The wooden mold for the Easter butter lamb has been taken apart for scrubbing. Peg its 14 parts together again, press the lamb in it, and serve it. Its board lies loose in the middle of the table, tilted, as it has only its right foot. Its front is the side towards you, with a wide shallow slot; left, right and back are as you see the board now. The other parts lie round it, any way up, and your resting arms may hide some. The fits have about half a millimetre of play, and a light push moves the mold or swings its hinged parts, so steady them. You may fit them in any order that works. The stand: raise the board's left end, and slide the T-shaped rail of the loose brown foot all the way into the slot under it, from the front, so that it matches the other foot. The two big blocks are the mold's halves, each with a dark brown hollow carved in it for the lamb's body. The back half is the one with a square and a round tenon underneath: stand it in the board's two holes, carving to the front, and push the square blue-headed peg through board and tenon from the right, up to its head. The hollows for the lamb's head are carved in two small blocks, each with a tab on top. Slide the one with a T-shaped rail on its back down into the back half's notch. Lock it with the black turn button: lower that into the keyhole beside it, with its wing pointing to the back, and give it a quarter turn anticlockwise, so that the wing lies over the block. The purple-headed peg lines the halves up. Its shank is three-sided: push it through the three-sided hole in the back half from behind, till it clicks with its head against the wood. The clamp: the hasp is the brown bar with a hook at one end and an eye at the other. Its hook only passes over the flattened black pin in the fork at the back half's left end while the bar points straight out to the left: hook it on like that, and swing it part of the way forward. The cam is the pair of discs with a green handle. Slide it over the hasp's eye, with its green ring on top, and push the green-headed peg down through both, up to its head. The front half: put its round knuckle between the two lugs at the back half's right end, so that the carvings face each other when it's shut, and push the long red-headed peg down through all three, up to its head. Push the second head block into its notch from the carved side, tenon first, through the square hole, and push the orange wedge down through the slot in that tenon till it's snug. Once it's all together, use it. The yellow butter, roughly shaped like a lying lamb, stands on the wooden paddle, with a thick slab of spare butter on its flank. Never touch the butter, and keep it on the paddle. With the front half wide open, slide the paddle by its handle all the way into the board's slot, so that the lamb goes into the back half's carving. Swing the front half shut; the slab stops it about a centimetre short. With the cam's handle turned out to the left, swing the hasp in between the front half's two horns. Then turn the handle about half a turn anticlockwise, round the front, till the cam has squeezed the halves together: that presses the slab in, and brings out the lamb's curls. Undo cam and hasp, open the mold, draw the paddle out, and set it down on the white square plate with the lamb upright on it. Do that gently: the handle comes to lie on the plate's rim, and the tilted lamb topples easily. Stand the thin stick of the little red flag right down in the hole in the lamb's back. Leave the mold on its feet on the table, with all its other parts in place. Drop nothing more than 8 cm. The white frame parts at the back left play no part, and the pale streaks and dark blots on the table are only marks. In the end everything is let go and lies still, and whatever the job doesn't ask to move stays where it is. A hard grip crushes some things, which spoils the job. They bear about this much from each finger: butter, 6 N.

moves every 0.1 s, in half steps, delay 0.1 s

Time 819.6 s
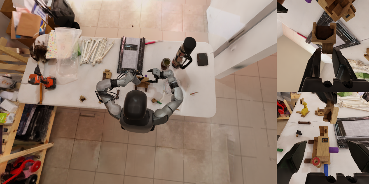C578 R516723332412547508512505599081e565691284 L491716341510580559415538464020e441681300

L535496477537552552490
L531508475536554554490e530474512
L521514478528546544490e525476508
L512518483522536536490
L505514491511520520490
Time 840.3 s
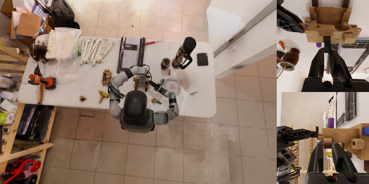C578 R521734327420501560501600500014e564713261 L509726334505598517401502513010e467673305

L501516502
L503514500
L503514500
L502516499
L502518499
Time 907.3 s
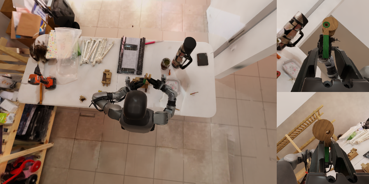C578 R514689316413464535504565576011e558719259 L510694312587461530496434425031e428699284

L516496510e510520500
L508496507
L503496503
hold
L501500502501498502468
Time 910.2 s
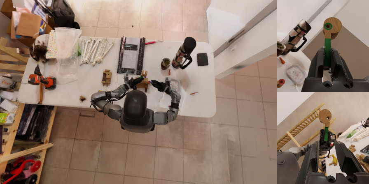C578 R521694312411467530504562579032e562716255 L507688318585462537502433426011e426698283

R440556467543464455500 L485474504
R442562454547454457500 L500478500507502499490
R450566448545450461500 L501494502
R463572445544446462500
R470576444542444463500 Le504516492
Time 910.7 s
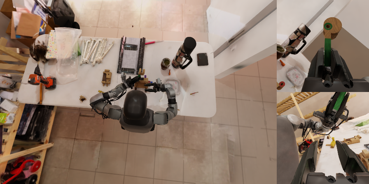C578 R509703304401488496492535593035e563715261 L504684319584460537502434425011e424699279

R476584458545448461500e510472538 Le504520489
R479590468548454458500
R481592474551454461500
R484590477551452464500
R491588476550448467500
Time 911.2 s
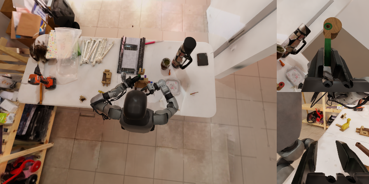C578 R503720294412525460461508592035e563710270 L504684319584460537501433425011e424701278

R496586473547446469500 Le504520489
R502584470543442470500 Le506522488
R506582469539438471500
R509580470534434469500
R510578468530434470500
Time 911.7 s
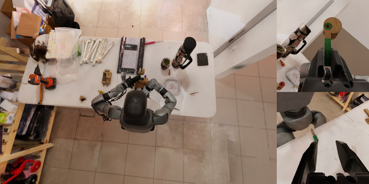C578 R502739287448562441421492561035e557706281 L504684319584461537502433425011e425704276

R507568474525442474500
R501560479524450478500 Le505518491
R501538492516472487500 Le505518491
R504518502508490494500e489490512
R503504507e499488508
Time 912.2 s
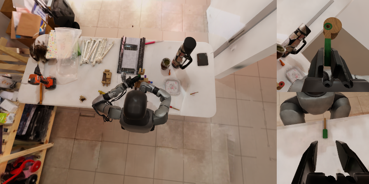C578 R502751281482578439404498526035e548706287 L504684319584461537502433426011e426706275

R501500504
hold
R497498505
R497498505
R497498503
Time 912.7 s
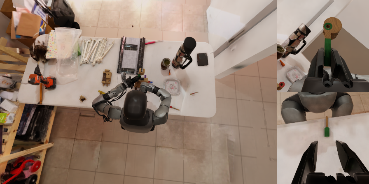C578 R503752282483578440403499526035e548704288 L504684319584461537502434425011e426706275

R497498503
hold
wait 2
R497514490501498502500
R494530479501496502500
R495544468
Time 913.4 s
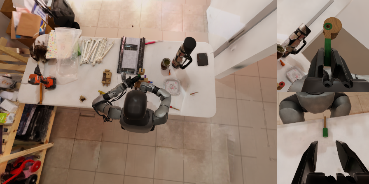C578 R501753281481578440404497527035e548705288 L504684319584461537502433426011e426706275

R497550464e493506498
R500542472e494498502
R504534476
R502522483
R504514489
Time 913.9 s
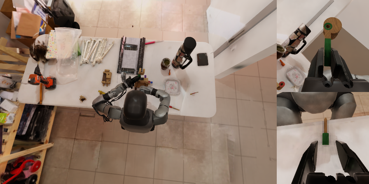C578 R500760276482578440403497525035e546706287 L504684319584461537502433426011e426706275

R505510493
R506508495e499494506
R506508495499498498465e499494506
R505506493499500498465
R505504493499500498480
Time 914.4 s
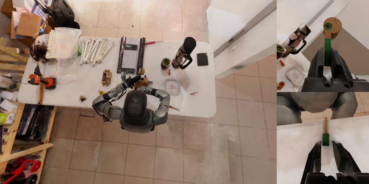C578 R500761276482578441403497525017e546706288 L504684319584461537502433426011e426706275

R503502495499500498487
R503502497499498498487
R503502497500500500487
hold
hold
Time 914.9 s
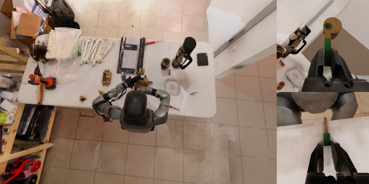C578 R500761275481578440403496525014e546705288 L504684319584461537502433426011e426706275

hold
hold
R501472502 L480490519516484500490
R503442503 L460480540530470502490
R504428505498510494490 L440488546543454512490
R503430507497520490490 L432502540546448522490
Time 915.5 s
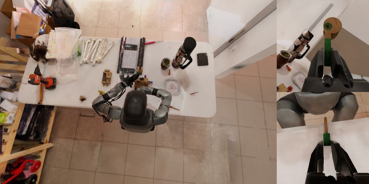C578 R502756275483579441403499526014e549703288 L500683323580458543511441420011e425706274

R509454505497528484490e527454511 L448552509540460543490
R513470503498530481490e523458510 L466588481528476557490e476482448
R507488497497520487490 L482616455513494564490
R501494494496510495490 L490618444506506565490
R496494501 L487620436499516565490
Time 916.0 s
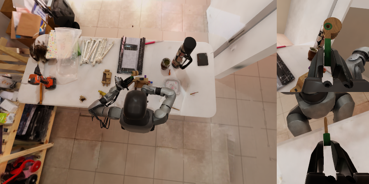C578 R505749275484580442410512541014e554695290 L490701322583480553545468417011e420702264

R495494504 L480622431492520563490
R497494505e499482508 L463622429486522563490
R497494505e498480510 L452620431485522564490
R497496503 L429614441483520568490
L414606451484518569490
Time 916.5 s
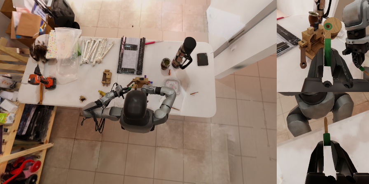C578 R505749276483580442410512542014e554693291 L482729307587528539544485412011e417688261

L404582480489512566490
L404560506495506561490
L418534523499500547490
L436520529502498537490
L462510520501496520490
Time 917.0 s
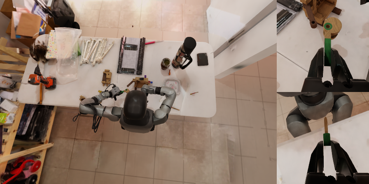C578 R504749276482579442410511542014e553693291 L463743305568567530540500408011e418675267

L480506511499496508490
L490502503
L493502503
L494502502
L493502501
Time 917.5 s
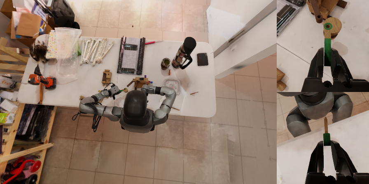C578 R504749276483579442410511542014e553693291 L461744306564570530540503408011e419673268

L496502501
hold
L497502497
hold
hold
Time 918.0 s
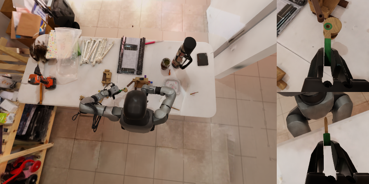C578 R504749276483579442410511542014e553693291 L460744307564571531541503409011e419673268

hold
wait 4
R502488524520486502490
R503476549537472504490
R501462571553458506490
R497454579559452506490
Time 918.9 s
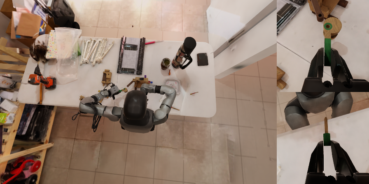C578 R504746282487587452406504534013e552689293 L460744306564571531541502409011e419673268

R492448579565450507490
R488446574568450507490
R479446569569450509490
R473446565568452511490
R461452560568452514490
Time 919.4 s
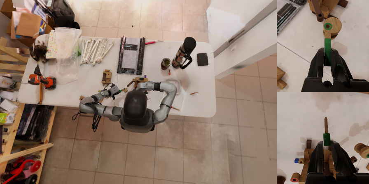C578 R502735298493600494400492495013e550678295 L460744306564571531541502409011e419673268

R453456556569454519490e493472501
R438462553569454524490
R429466552570456529490
R419472553571460530490
R412470556572462532490
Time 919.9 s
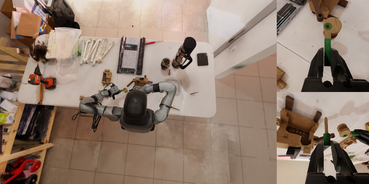C578 R492727308475591533410490458013e548673296 L460744306564571531541502409011e419673268

R422470553565470527490
R436468552560476521490
R466476538538490513490
R485486523521496506490
R497492513508502504490
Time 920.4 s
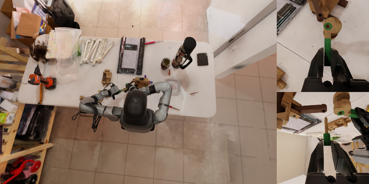C578 R476723317450564558424500435013e542678298 L460744306564571531541502409011e419673268

R499494508
R498494507
R498494507
R499494506
R499496506
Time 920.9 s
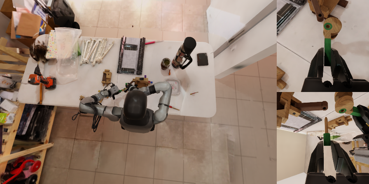C578 R475722317450563560424501435013e542678298 L460744306564571531541502409011e419673268

R500496503
hold
hold
hold
hold
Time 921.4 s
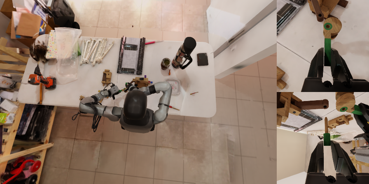C578 R475722318450562560424500436013e542678298 L460744306564571531541502409011e419673268

hold
L499500508
L497500515501500502490
L496500524
L497498528507500502490
L498498520
L498498510
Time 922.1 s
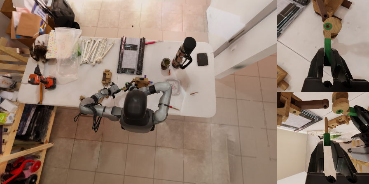C578 R475722318450562560423500436013e542678298 L459745310563570532543503410011e418676266

L499496506
L501496507
L502496506
L502496506
L501496504
hold
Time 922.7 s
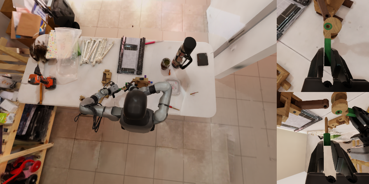C578 R475722318450562560423500436013e542678298 L459745310563571533543504410011e418677266

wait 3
L500500500
L503502500
L503502500
L504500502
L505500503
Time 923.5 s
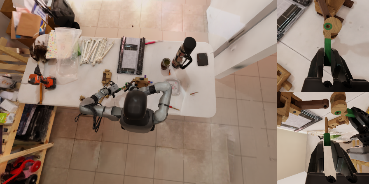C578 R475722318450562560423500436013e542678298 L459744311562571533542505410011e418677266

L508500504
L508502501
L507502499
L506502501
L506502501
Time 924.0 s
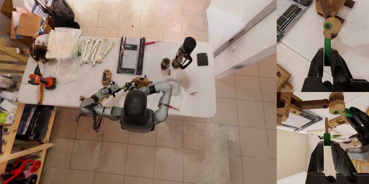C578 R475722318450562560423500436013e542678298 L460745312562571533543505410011e418678266

L506502501
L505502503
L508500504
L513498503
L510498500
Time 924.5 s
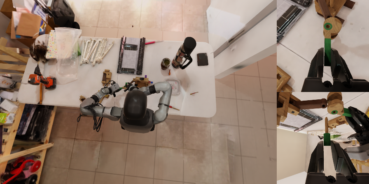C578 R475722318450562560423500436013e542678298 L461745312563571533542505409011e417680265

L509500498
L504500499
L504500499
L504498499
L504498499
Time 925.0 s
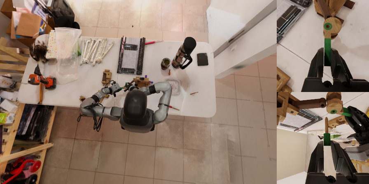C578 R475722318450562560423500436013e542678298 L461745312563571532542504409011e417681265

L504498499
hold
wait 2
L496500495
L492500491
L495498491
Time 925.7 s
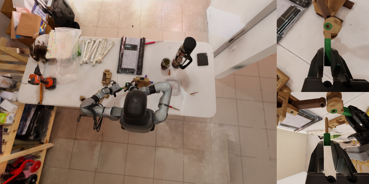C578 R475722318450562560423500436013e542678298 L461745311563571532542504409011e417680265

L501494494504500502490
L502496499
L503496497
hold
hold
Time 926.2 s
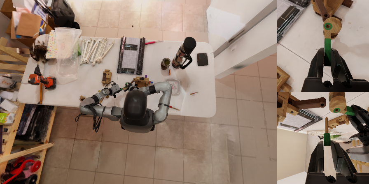C578 R475722318450562560423500436013e542678298 L461745310562571533541506409011e418677266

hold
hold
L501500502
L503498503
L504498505
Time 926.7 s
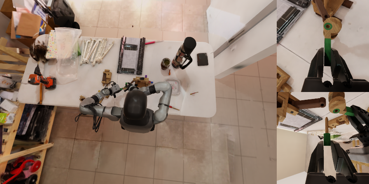C578 R475722318450562560423500436013e542678298 L461744311562571534542507409011e418677266

L504500505
L504500505
L504502505
L503502503
L504502502
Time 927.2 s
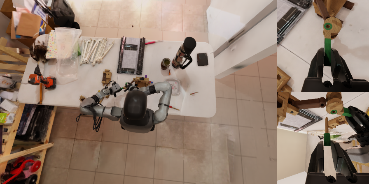C578 R475722318450562560423500436013e542678298 L462744312562571534543506410011e418679266

L503502500
L504504502
L503504503
L501504502
L503502500
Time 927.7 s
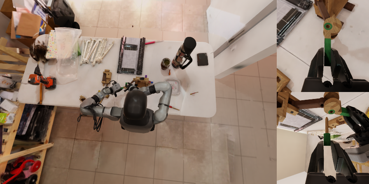C578 R475722318450562560423500436013e542678298 L463744313562570534543506410011e417681265

L507500502
L507500502
hold
L500504497
L500502497
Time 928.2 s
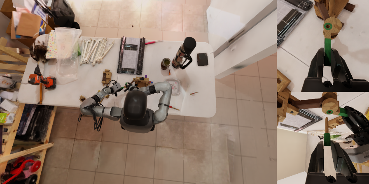C578 R475722318450562560423500436013e542678298 L464744313562571534543506410011e417682265

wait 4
L508502501
L518502503
L524502504
L523506502
L514504501
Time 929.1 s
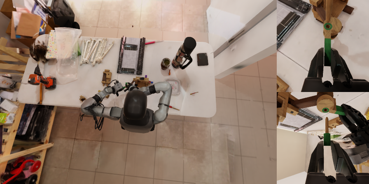C578 R475722318450562560423500436013e542678298 L467744314563570533542506409011e417684265

L504504499
hold
hold
hold
hold
L485502476
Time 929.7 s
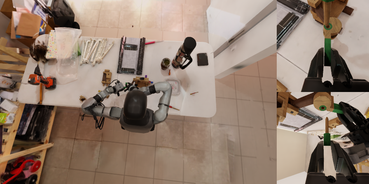C578 R475722318450562560423500436013e542678298 L469744314563571533542506409011e417685266

L472502453
L483492463503500503490
L501486482504500505490
L518476506509500495490
L510488502
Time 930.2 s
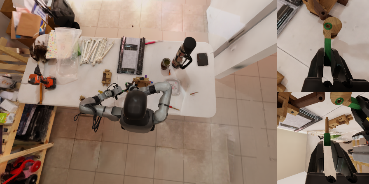C578 R475722318450562560423500436013e542678298 L465745306559574532540508409011e418675267

L504494505
L503496503
hold
hold
hold
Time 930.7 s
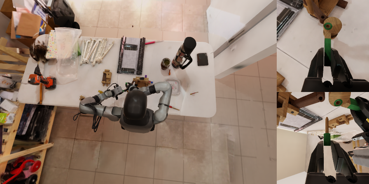C578 R475722318450562560423500436013e542678298 L466744307560573533541508409011e419674267

L504502505
L506504508501500502490
L505504506
L503502503
L501502504
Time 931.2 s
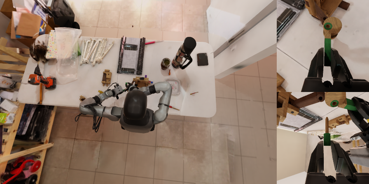C578 R475722318450562560423500436013e542678298 L466744308560572534542508410011e418677266

L503500507
L502502506
L501502504
L500504503
L500504503
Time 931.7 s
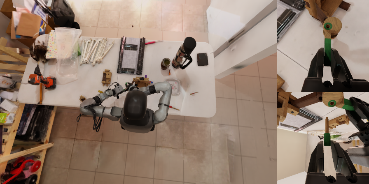C578 R475722318450562560423500436013e542678298 L467744309560572534542508410011e417680265

L500504503
L500504503
L503504503
L505502503
L503502500
